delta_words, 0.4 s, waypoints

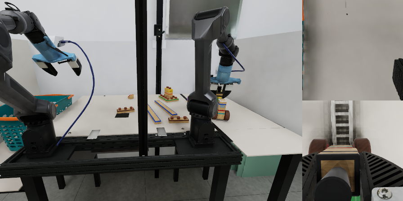R 366 220 768, 9 94 34, 98 -2 -21, 31. L -389 87 684, 3 74 67, 100 -3 -2, 95. Camera 318, 0 31 95, 100 0 0

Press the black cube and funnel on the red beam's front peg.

R up 4 away 2 tipleft 1 close 31 L right 1 tipaway 0 open 1
